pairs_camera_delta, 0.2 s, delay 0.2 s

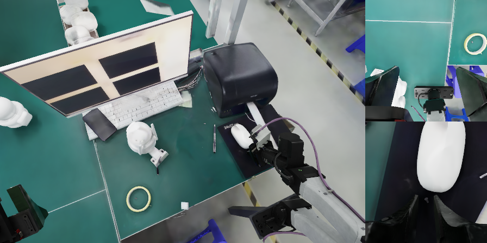R 276 119 799, -43 -27 86, 78 -58 22, 23. L -364 226 447, -18 -4 98, 92 -36 16, 87. Camera 806, 1 -39 -92

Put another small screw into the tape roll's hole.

R: position x=+2 y=+6 z=+8 rotation rx=-3.9 ry=-0.2 rz=-0.2 grip=-1 | L: position x=+0 y=+0 z=+0
